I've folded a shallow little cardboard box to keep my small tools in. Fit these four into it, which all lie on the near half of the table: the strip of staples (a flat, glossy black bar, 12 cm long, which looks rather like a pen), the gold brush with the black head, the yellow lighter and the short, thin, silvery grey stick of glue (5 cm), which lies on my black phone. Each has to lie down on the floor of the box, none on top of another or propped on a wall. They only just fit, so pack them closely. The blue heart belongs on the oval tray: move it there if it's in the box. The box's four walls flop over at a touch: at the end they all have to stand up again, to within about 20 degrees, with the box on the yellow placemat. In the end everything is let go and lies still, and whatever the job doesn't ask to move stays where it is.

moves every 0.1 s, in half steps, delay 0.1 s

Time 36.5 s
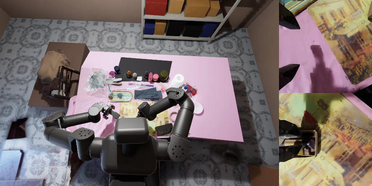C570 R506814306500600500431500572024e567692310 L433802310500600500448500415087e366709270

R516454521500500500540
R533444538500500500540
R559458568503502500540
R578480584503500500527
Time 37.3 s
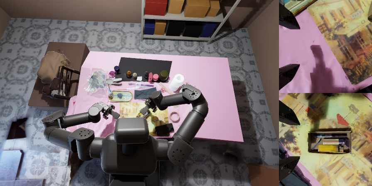C570 R525804326500600499430500572079e583678304 L433802310500600500448500415087e366709270

R527500526
R511498511
hold
hold
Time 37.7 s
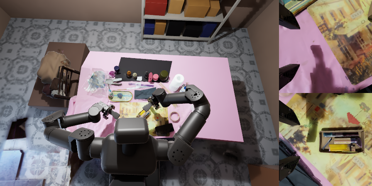C570 R530804331500600500431500572079e585677302 L433802311500600500448500415087e366709270

hold
hold
hold
hold
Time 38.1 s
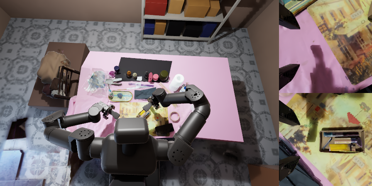C570 R530804331500600500431500572079e585677302 L433802311500600500448500415087e366709270

hold
hold
hold
hold
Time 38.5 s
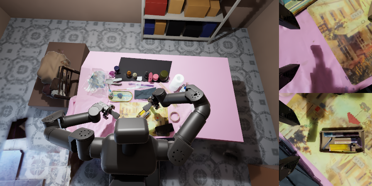C570 R530804331500600500431500572079e585677302 L433802311500600500448500415087e366709270

hold
hold
hold
hold
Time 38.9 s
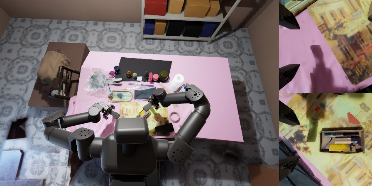C570 R530804331500600500431500572079e585677302 L433802311500600500448500415087e366709270

done
